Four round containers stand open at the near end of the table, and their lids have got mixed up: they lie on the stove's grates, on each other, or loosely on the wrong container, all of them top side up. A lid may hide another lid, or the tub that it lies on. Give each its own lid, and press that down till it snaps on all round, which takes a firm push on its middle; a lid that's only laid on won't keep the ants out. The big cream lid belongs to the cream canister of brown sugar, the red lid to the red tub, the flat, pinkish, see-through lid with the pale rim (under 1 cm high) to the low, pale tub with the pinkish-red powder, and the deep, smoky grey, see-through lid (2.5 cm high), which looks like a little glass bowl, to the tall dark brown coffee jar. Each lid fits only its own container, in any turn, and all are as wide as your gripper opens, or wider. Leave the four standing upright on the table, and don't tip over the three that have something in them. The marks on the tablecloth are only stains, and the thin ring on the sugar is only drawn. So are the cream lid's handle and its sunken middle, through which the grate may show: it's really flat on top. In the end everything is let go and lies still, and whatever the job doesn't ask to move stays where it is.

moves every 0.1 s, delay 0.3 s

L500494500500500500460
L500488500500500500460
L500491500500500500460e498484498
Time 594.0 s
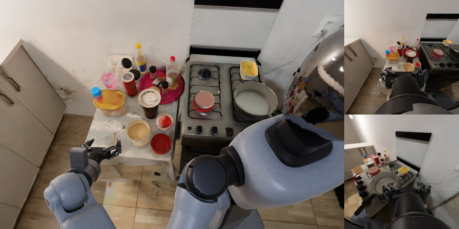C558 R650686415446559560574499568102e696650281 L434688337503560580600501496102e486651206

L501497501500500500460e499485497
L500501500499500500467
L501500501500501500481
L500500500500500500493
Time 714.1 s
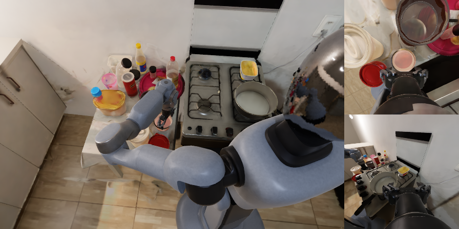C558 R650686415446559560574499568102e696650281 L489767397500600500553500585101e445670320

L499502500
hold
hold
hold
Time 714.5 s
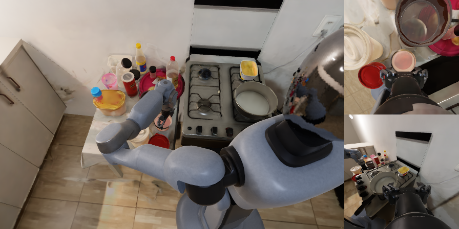C558 R650686415446559560574499568102e696650281 L488768398500600500553500585101e446670320

L500500500500500500495
L500500500500500500495
L500500500500500500495
L500500500500500500506
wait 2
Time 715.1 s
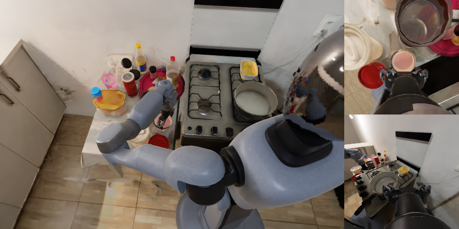C558 R650686415446559560574499568102e696650281 L488768397500600500553500585101e445670320

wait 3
L500498500
L500497500
L500495500
L500494501
L500494502
L500496502
L500497502
L500497502
L500497502
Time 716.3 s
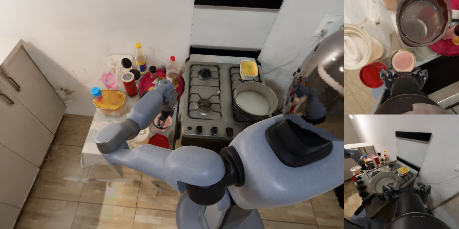C558 R650686415446559560574499568102e696650281 L488767397500600500553500585101e445669320

L501497502
L501498501
hold
hold
hold
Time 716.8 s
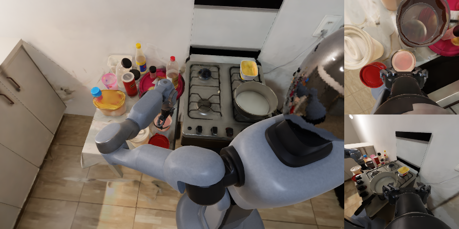C558 R650686415446559560574499568102e696650281 L488767397500600500553500585100e445669320

L501502500
L502503499
L502503499
L502505498
L503506498
L503505498
L501503498
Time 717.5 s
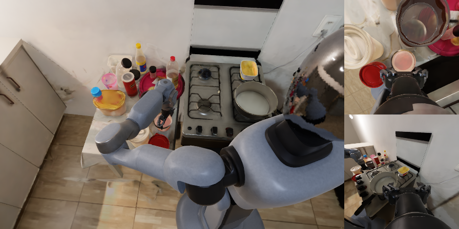C558 R650686415446559560574499568102e696650281 L489767397500600500553500585100e445669320

L500502499
L500502499
L500502499
L500502499
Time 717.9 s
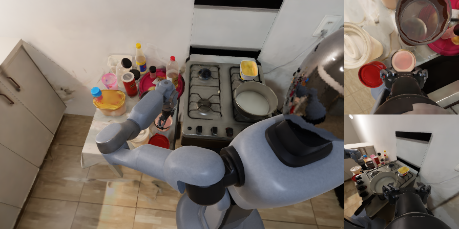C558 R650686415446559560574499568102e696650281 L489768397500600500553500585100e445670320

L500502499
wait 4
L501500499500500500514
hold
L504498497
L508496495
L508492495
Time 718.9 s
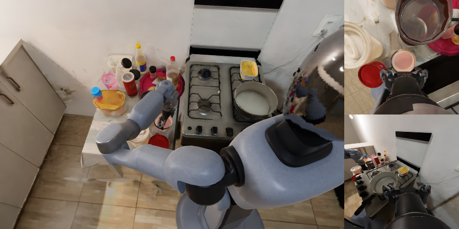C558 R650686415446559560574499568102e696650281 L490768397500600500553500585101e445670320

L505490496
L503488498
L503487499
L505474498
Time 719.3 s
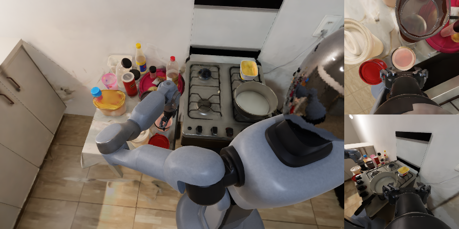C558 R650686415446559560574499568102e696650281 L492766395500600500553500585101e445670319

L506461497
L507455500
L508456498
L508457497
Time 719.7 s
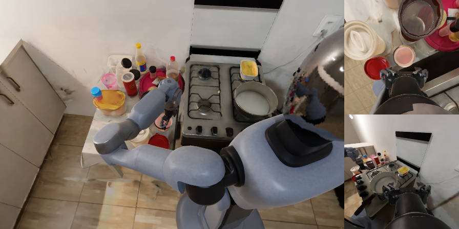C558 R650686415446559560574499568102e696650281 L493756393500600499553501585101e444667319

L507456498
L504474499
L500491500
L500501497
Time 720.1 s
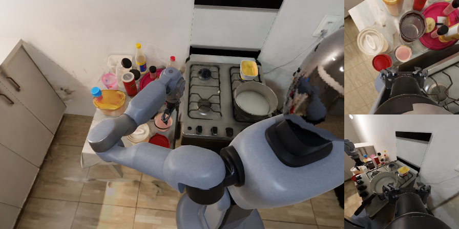C558 R650686415446559560574499568102e696650281 L497739392501600500553500585101e441661319

hold
hold
hold
hold
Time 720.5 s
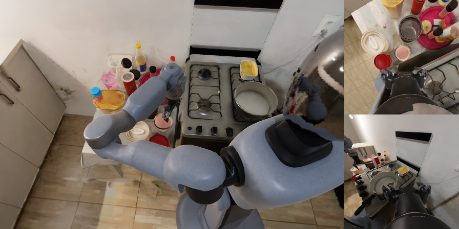C558 R650686415446559560574499568102e696650281 L497737392500600500553500585101e440657320

hold
hold
hold
hold
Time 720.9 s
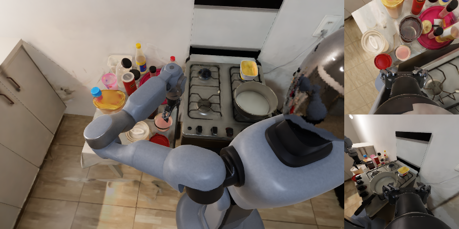C558 R650686415446559560574499568102e696650281 L497737392500600500553500585101e440657320

hold
hold
hold
hold
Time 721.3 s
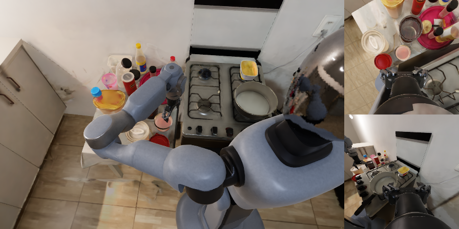C558 R650686415446559560574499568102e696650281 L497737392500600500553500585101e440657320

done
